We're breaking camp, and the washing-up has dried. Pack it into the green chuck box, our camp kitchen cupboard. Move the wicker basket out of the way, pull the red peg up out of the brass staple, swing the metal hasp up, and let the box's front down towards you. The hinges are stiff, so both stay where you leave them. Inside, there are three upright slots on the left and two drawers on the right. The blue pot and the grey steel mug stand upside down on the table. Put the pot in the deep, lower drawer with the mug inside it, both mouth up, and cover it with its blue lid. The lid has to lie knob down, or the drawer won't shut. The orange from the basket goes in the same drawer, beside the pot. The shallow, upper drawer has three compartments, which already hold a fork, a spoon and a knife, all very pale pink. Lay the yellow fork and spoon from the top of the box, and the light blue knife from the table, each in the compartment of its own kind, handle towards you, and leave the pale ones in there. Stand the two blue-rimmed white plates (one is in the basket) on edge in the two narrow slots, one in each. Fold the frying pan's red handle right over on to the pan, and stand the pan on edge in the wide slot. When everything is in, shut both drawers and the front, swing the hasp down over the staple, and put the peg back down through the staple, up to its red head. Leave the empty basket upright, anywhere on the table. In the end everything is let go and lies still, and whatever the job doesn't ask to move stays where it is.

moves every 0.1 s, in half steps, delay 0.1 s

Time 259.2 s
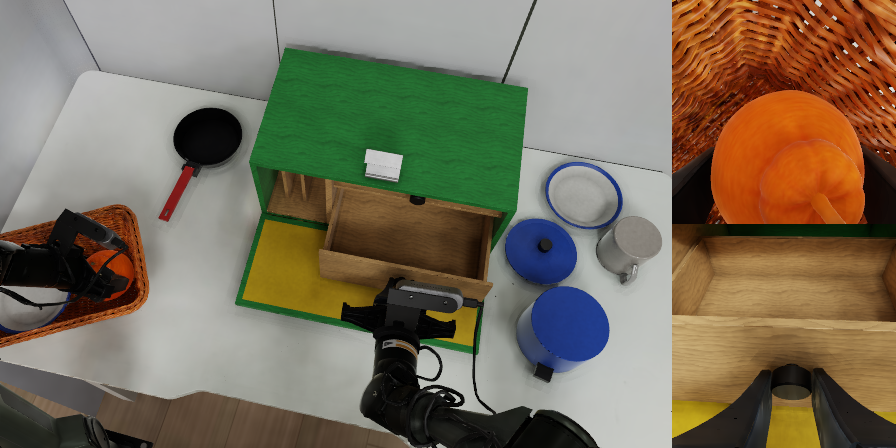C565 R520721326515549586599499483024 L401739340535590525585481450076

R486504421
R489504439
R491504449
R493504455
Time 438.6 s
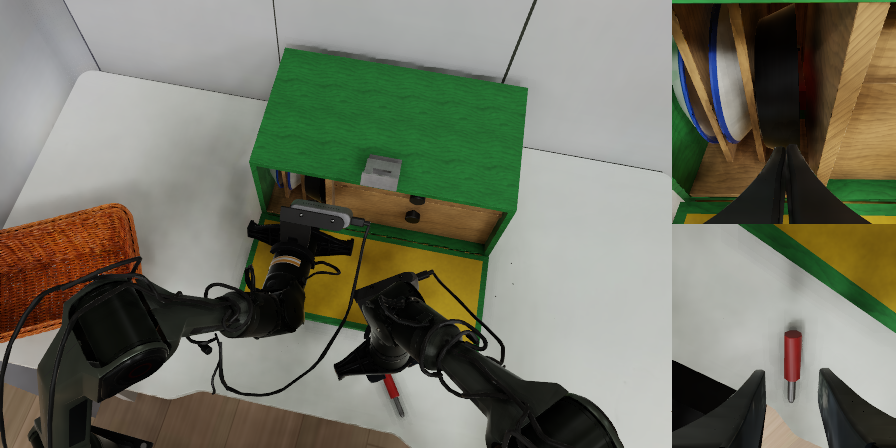C565 R516733298504600492593499537032 L488718363519540590598499479000

L505494513
L502498510
L501500504
hold
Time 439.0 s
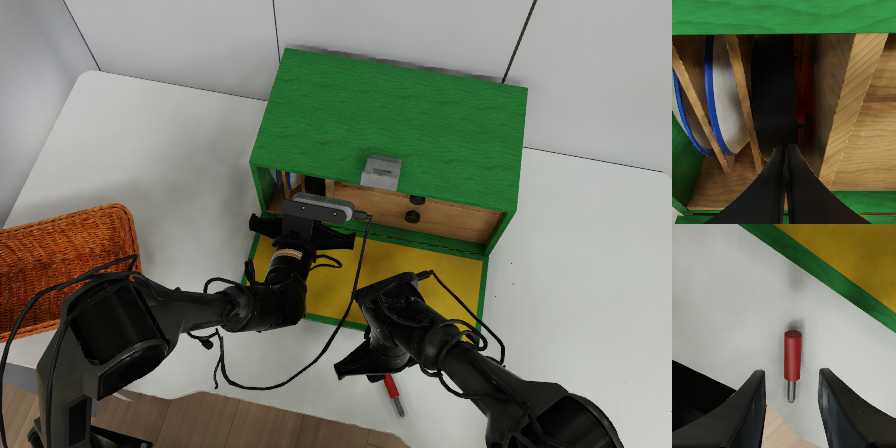C565 R516733298504600492593499537032 L488717365519540590598500479000

hold
hold
hold
hold
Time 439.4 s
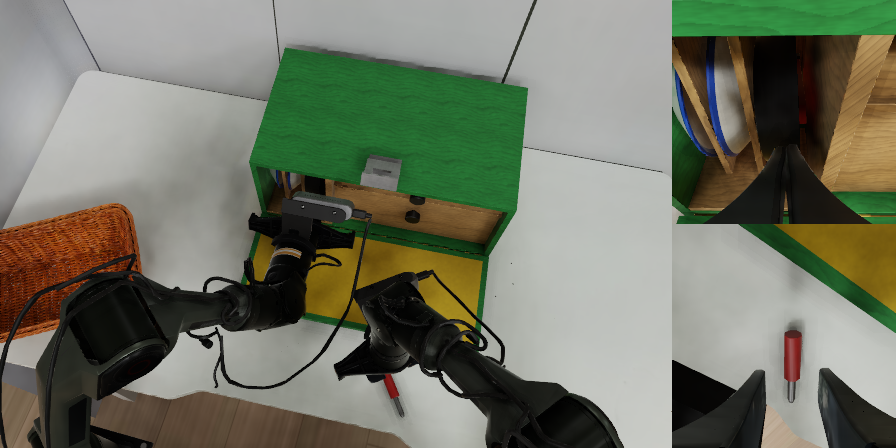C565 R516733298504600492593499537032 L488717365519540590598500479000

hold
hold
hold
R502522500495500497500
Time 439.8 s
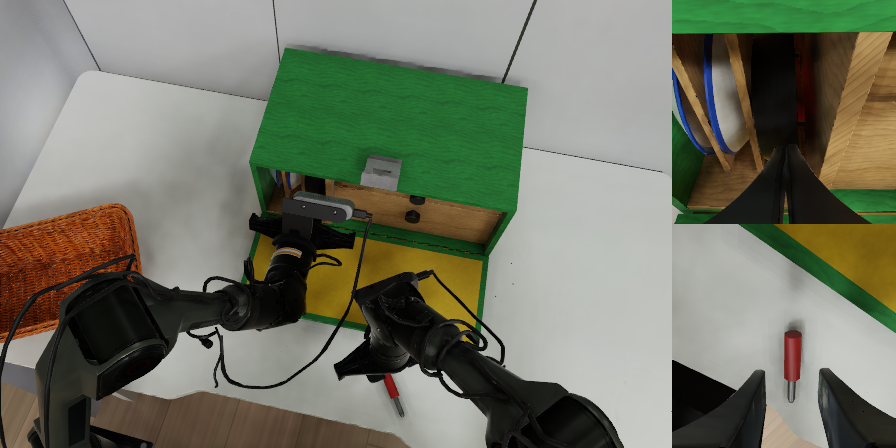C565 R516733298504600492593499537032 L488717365519541589598500479000

R502542500489502496500
R500542500489502496500
R499536504491502498500
R497530507496500499500
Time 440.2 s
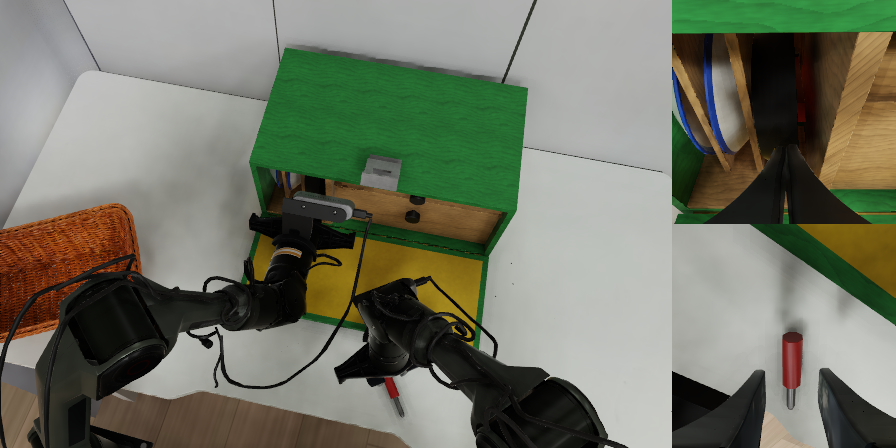C565 R516739296507599485593499536032 L488717365519541589598500479000

R497528507496500499500
R497520507
R496516509
R496514509500502502500
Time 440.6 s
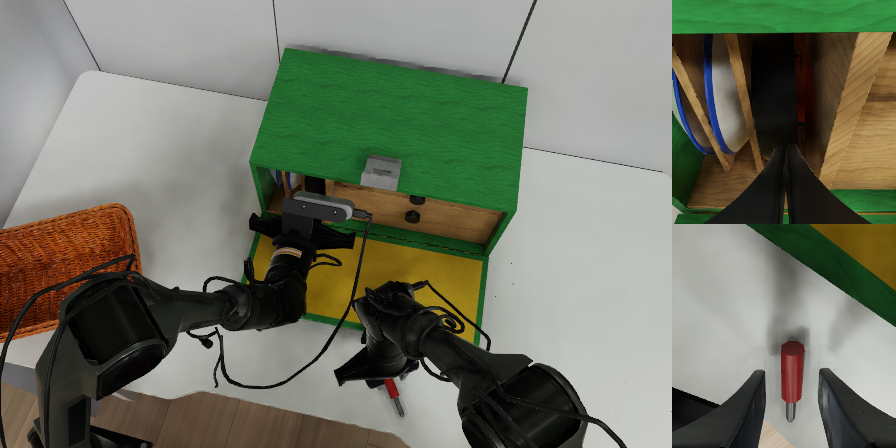C565 R517743296509598481593498537032 L488717365519541589598500479000

R496516509
R497518507498502500500
R497518507
R496512509
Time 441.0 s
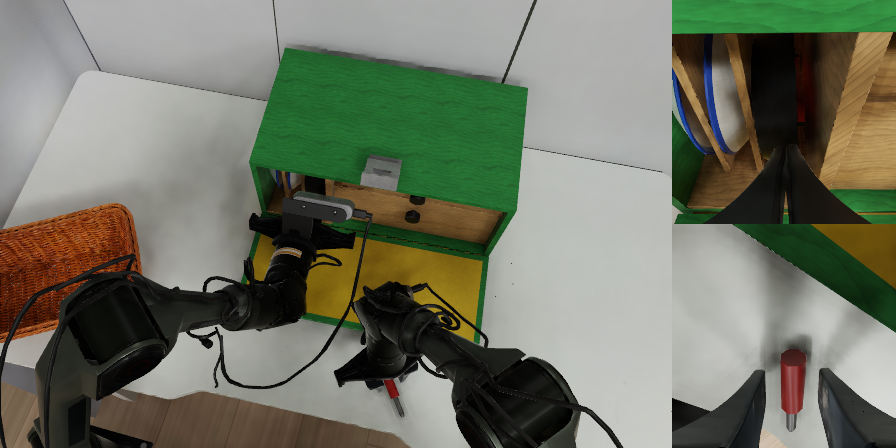C565 R517746295510597479593499536032 L488717365519541589598500479000

R496506509
R496502511
R496500511
R496500511
R496500509
R496500509
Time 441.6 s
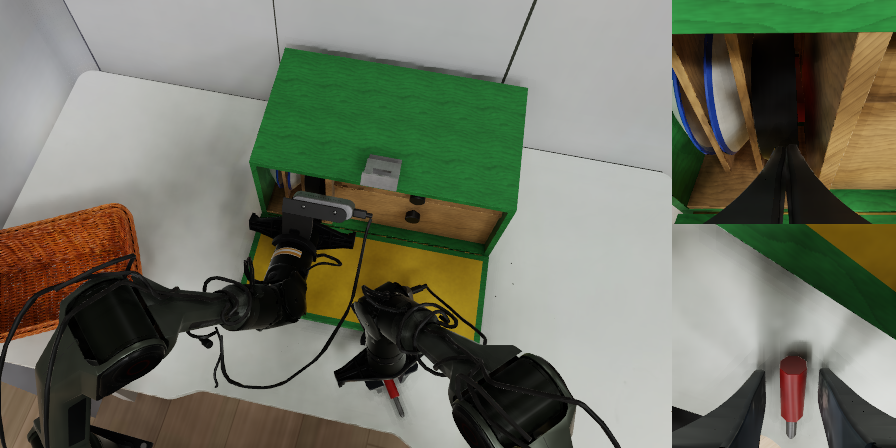C565 R517747295510597478593499536032 L488717365519541589598500479000

R497500507500500502468
R498500502500500500468
R500500500500500500483
R500500498500500500487
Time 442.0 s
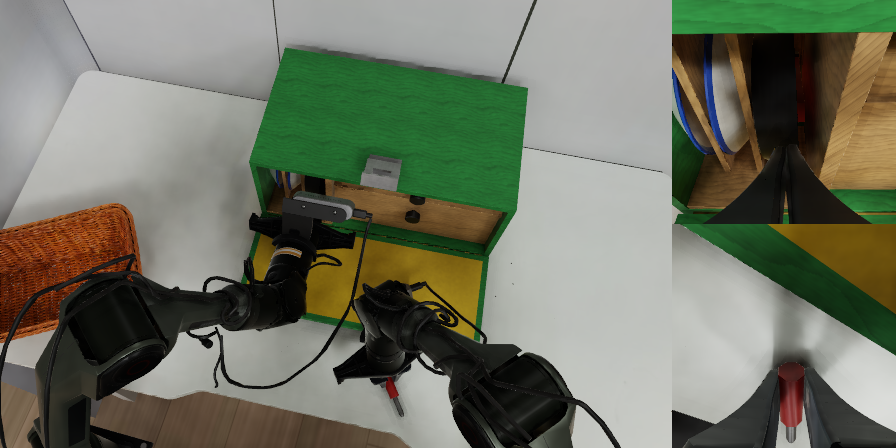C565 R516747297509597479593499536014 L488717365519541589598500479000

R500500498500500500487
R500500498500500500487
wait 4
R502476502
R505450505503500504490
R508438511510500508490 L496502470
R512438518515502511490 L494502440
R514448519515502513490 L491504418498500500500
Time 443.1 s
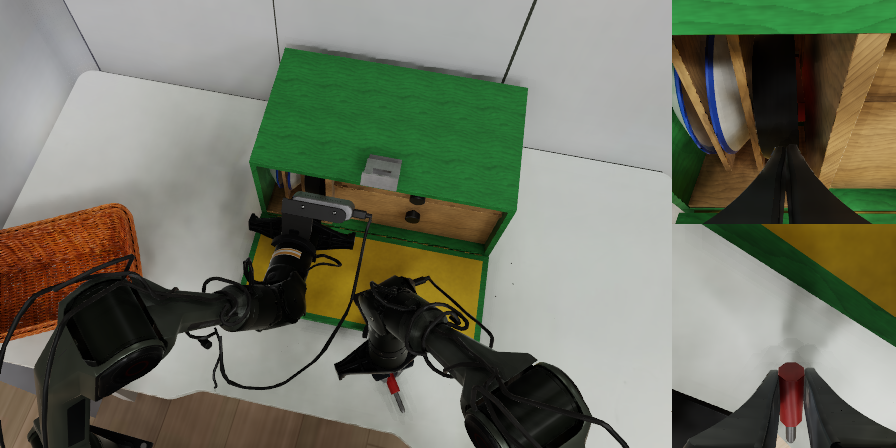C565 R516741298506598483593501536014 L488717363519541589598500479000

R519460521517502513490 L493516409
R520464526521502514490 L494526411496500499500
R519466531526502517490 L492532412
R513474524519500512490 L493526436498500500500
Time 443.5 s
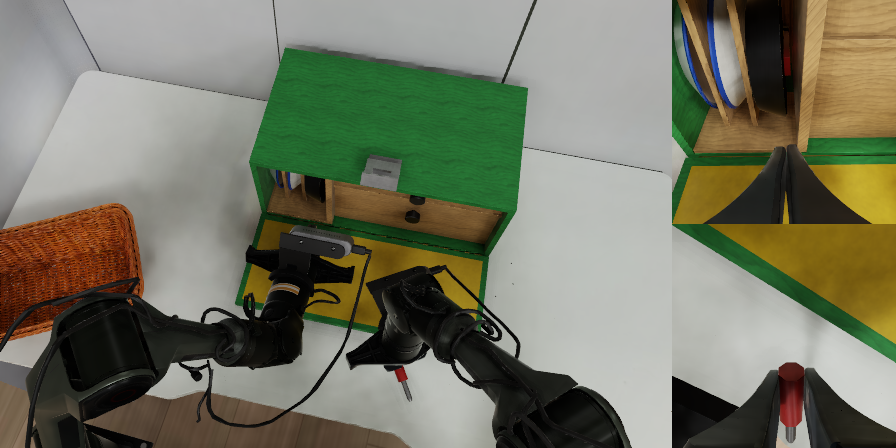C565 R519734302498600493594504534014 L488719349520543588597499478000

R513474524519500512490 L491524437498502500500
R514474528521502512490 L488530431
R517470533526502515490 L487538417496502501500
R512476528521502512490 L488530435
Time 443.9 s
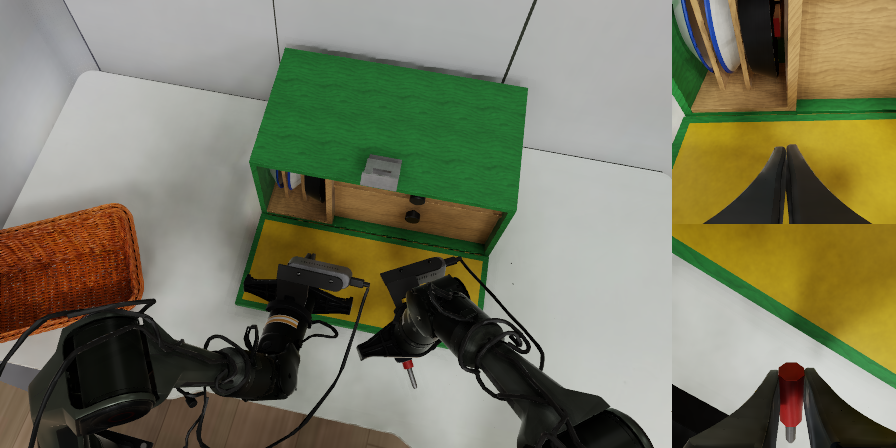C565 R522730306491600504594507533014 L487723339522544587597499476000

R512474530520502510490 L484534436498502502500
R515472534523502512490 L481538430498502502500
R518468539527504513490 L479544419496504503500
R515474532522502510490 L481536437
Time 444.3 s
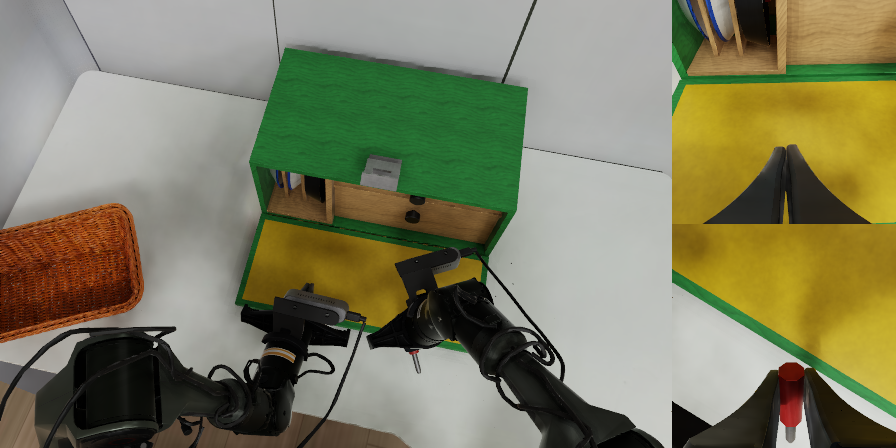C565 R524726311485598516594510532014 L487727327524546586597497474000

R516470538524504509490 L484544444499502504500
R519464543529504510490 L488556445499500504500
R521462543531506510490 L491556447499502504500
R524454548537508511490 L495560464499500504500
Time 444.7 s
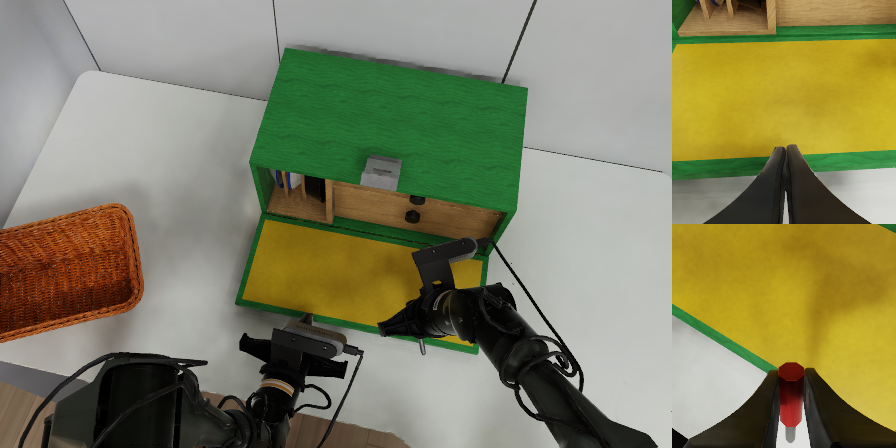C565 R527722317480593529595511531014 L486734318526548584596497472000

R530446553541510510490 L498562482
R536436554547512509490 L500554502
R537432551549514508490 L506540511
R540430543548516506490 L506520511
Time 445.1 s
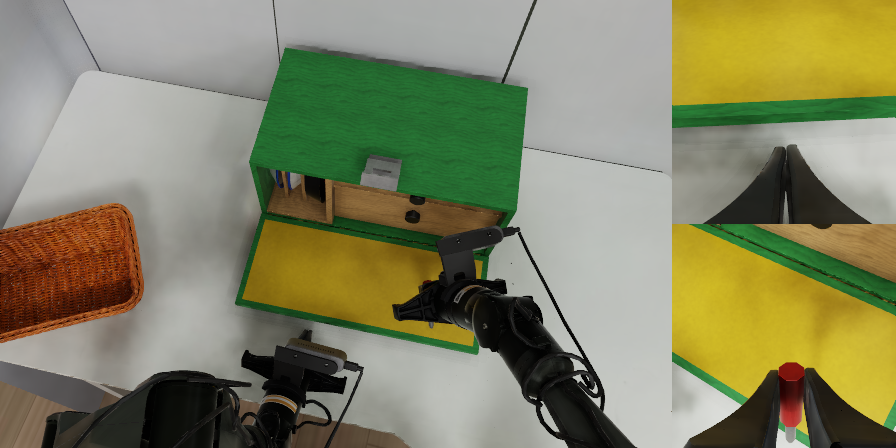C565 R531715325477584550596510527014 L486743315524550583596499473000

R542428536548518504490 L504508509
R545426529547520500490 L501506512502500502500
R546424523547522498490 L501506516
R546422517546524496490 L504508520
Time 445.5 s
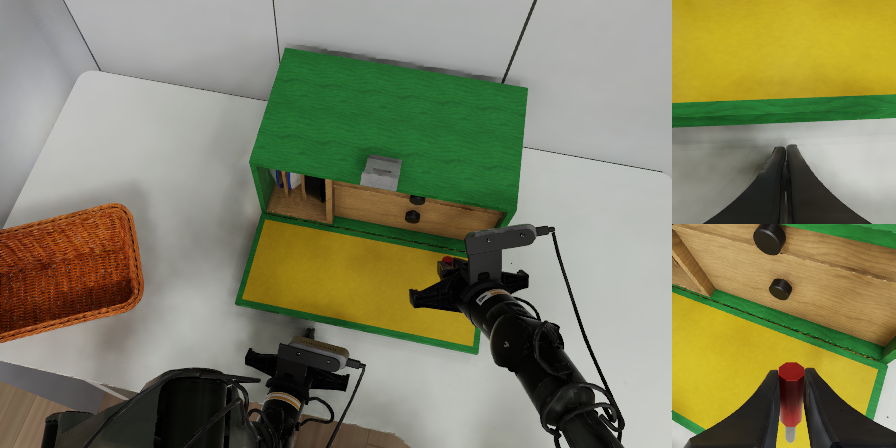C565 R537705330481568571598507519014 L487745316524549584596498474000

R548420512546524496490 L505508522
R550416506544526495490 L505504522
R551412500543530493490 L506500519
R551412491541530491490 L504502511
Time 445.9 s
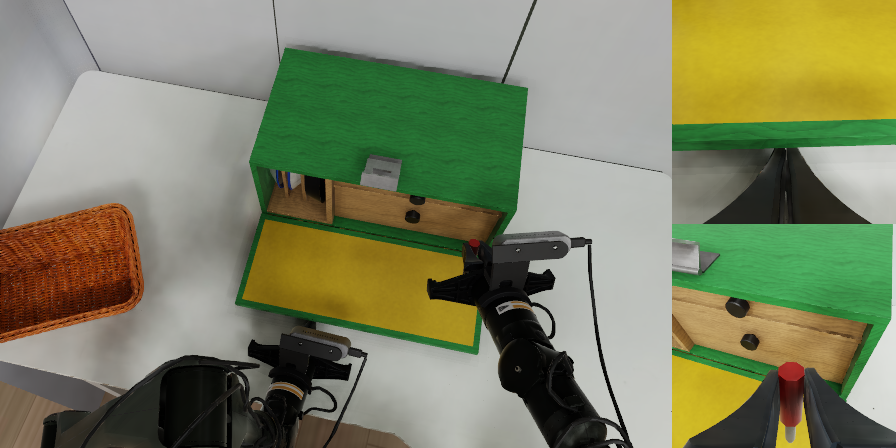C565 R545694332492549587600503507014 L488745320523549584597498475000

R552414485539530490490 L503502505
R536438486527520492490
R521464492515512495490 L502486502
R505484497507504496490 L502472500
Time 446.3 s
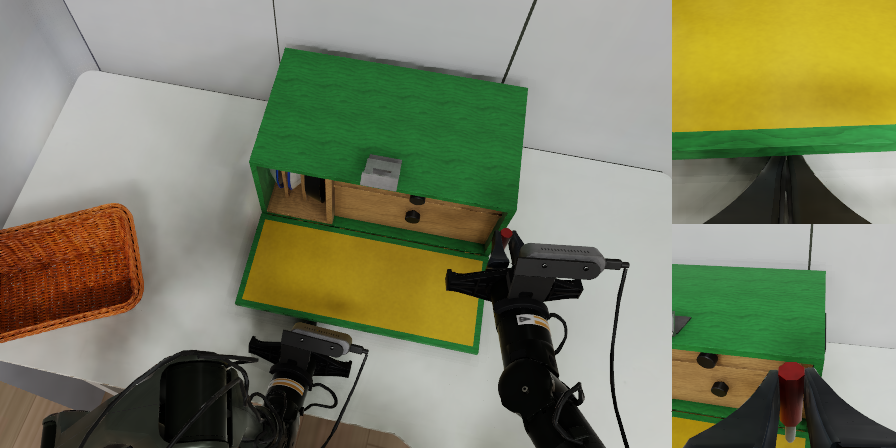C565 R552683331508532594600500492014 L488745321523550584597499474000

R500490498 L503454504
R498492498 L500436508506502501500
R498492498 L500416518510500498500
R500494498 L501400526514500497500
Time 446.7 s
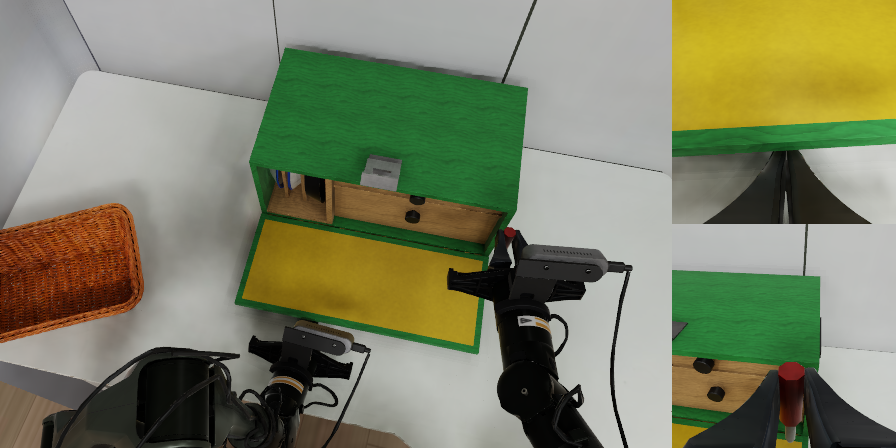C565 R552682331509530595600499491014 L488743320523555580596499473000

R500496498 L503390536516498497500
L505386544518498496500
L508386556518496496500
L509384563519496494500
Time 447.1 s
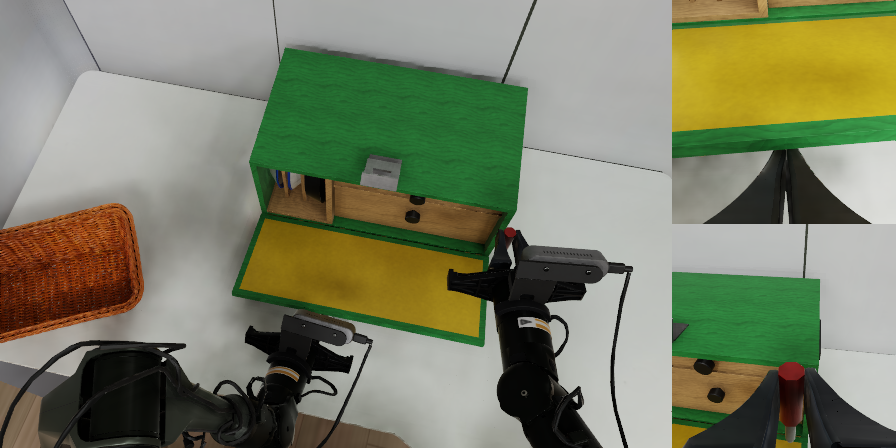C565 R552681331509530595600499491015 L488733320524557579596500471000

L509386574519494494500
L508390576519494494500
L508400578516494497500
L506408578514494497500
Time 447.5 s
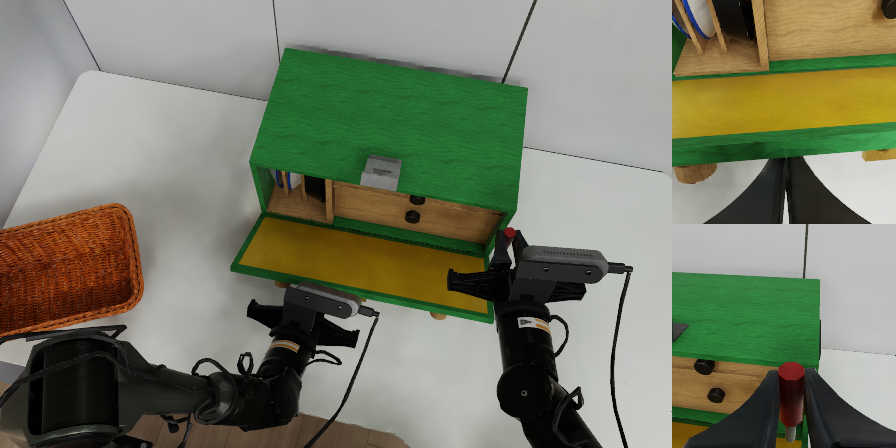C565 R552681331509530595600499491015 L491720328525554580596499471000

L509418580512496498500
L509422582512496498500
L508426588512496498500
L508432586512496498500
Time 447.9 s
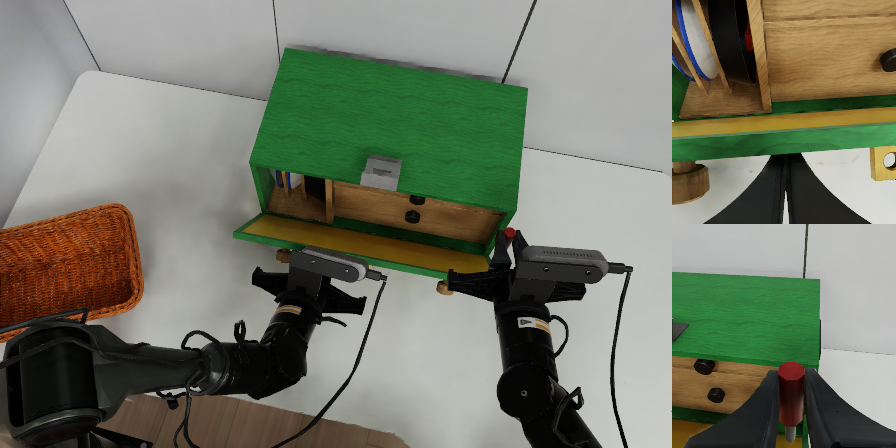C565 R552681331509530595600499491015 L493710339525553581596498471000

L504448567510496498500
L504462558508496500500
L504468556508496500500
L503472553508496500500
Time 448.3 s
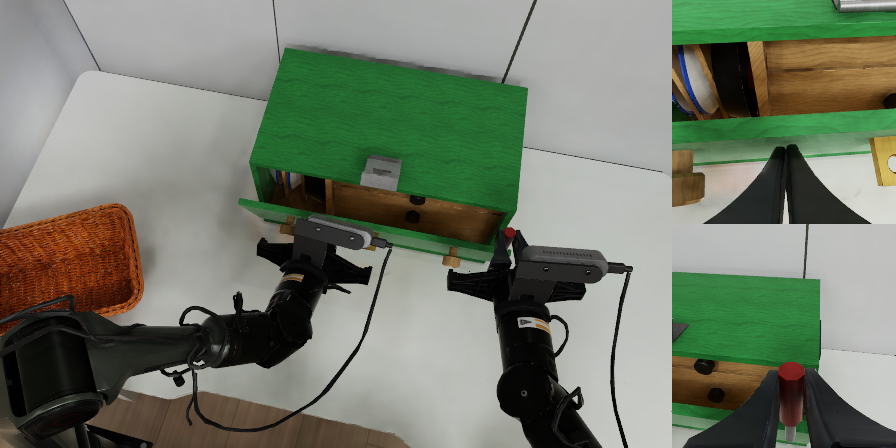C565 R552681331509530595600499491015 L495706346526552581596498471000

L502476549508498500500
L501478543506498501500
L500480541506498501500
L499484533506498501500
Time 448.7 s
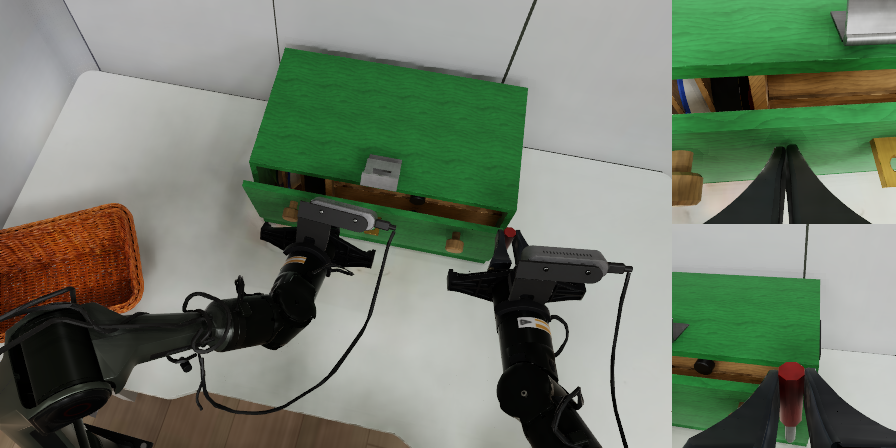C565 R552681331509530595600499491015 L496705352526552582596498471000

L498482529506496501500
L498482529506496501500
L499480533506496501500
L499478533508496500500
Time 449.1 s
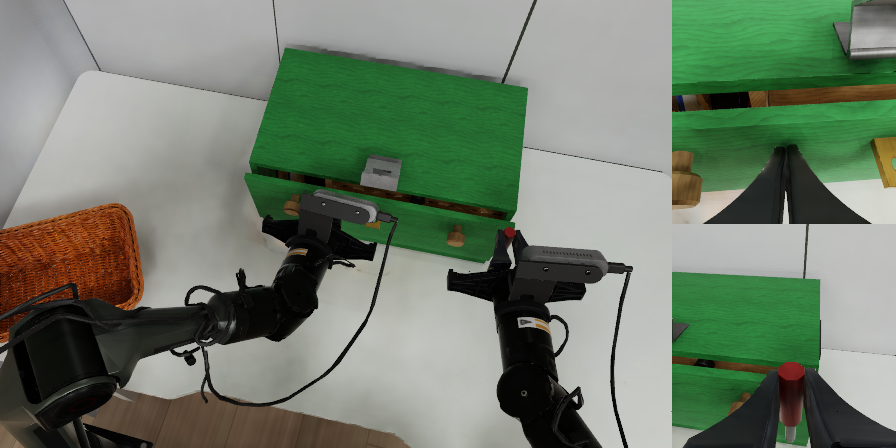C565 R552681331509530595600499491015 L496704354525552582596498471000

L496480529508498500500
L495482524506498499500
L496484519506498501500
L495484517506498501500
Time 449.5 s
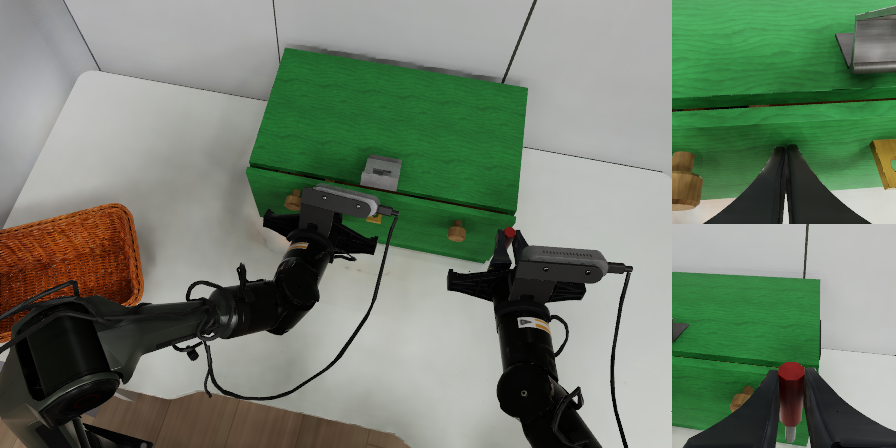C565 R552681331509530595600499491015 L497703356526551582596498472000

L495484517506498501500
L495484517506498501500
L495486515506498501500
L496490511
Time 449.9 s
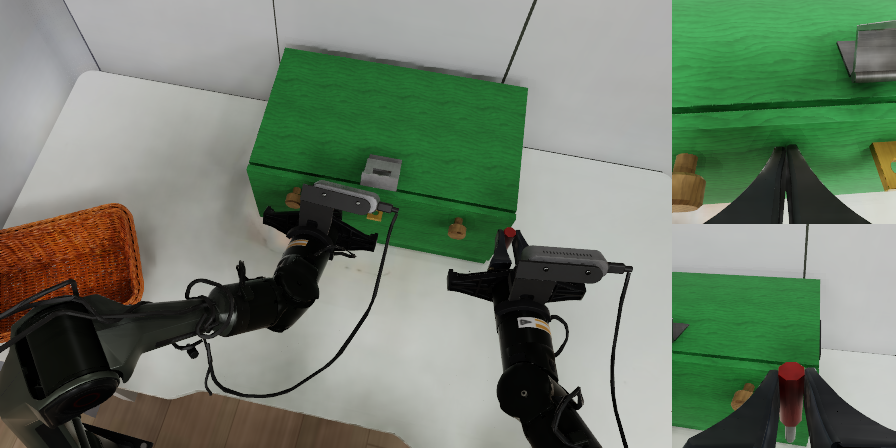C565 R552681331509530595600499491015 L497702357526550582596498472000

L497496507
L496498503
L496498503
L494480479502504498514
L492462453503508493506
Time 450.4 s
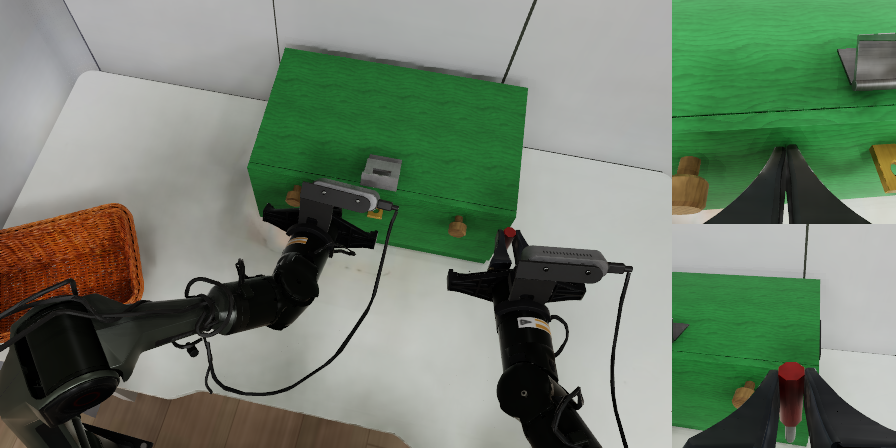C565 R552681331509530595600499491015 L497701357526550583596498471002

L497454439501520485500
L510468432498530482500
L529486426492542479505
L539494422488548480506
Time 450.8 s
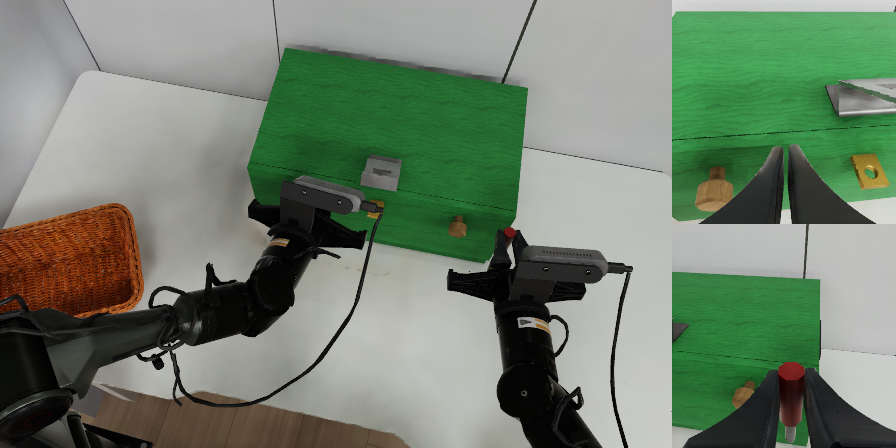C565 R552681331509530595600499491015 L495690353536542583593492464003

L546500419484550481513
L548502418480548484511
L560498424479548486505
L571494430475548489500
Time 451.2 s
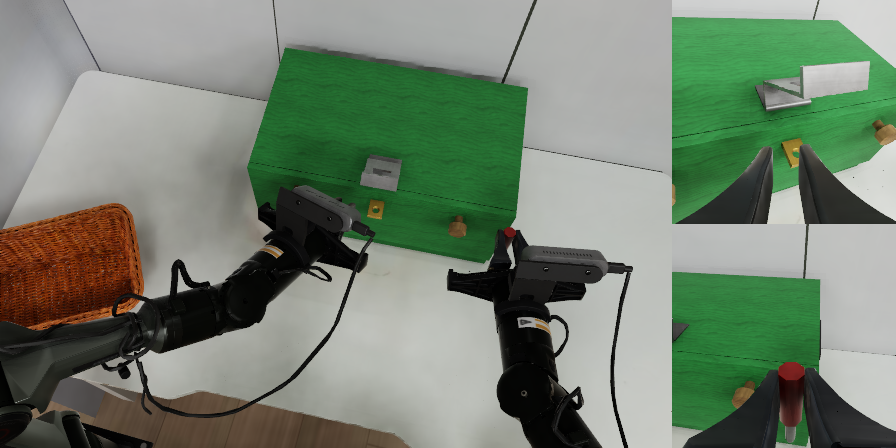C565 R552681331509530595600499491015 L502685344560539570579480443015

L552502446480534494500
L555488458479530496511
L560480467477530499511
L562470475477528505506
